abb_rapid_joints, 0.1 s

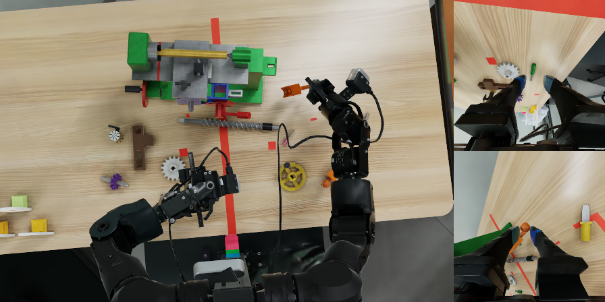R joints 29 22 -10 46 69 -15 -38, 422 -232 80, 61 19 -77, -55 -61 -57, 18. L joints -36 -21 78 84 -35 -21 89, 204 88 56, -2 23 -97, -100 -7 0, 33. Camera 175 0 1470, 8 -1 -100, -9 -100 0
T_ROB_R: MoveAbsJ [29.4,21.8,-9.6,46.0,69.0,-15.3,-38.1], vmax, fine, tool0;
T_ROB_R: g_MoveTo 18.0;
T_ROB_L: MoveAbsJ [-35.8,-20.7,78.4,84.4,-34.6,-21.0,88.7], vmax, fine, tool0;
T_ROB_L: g_MoveTo 33.0;

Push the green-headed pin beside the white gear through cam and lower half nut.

T_ROB_R: MoveAbsJ [28.7,19.3,-8.3,44.1,71.4,-15.9,-39.3], vmax, fine, tool0;
T_ROB_R: g_MoveTo 0.0;
T_ROB_L: g_MoveTo 32.5;
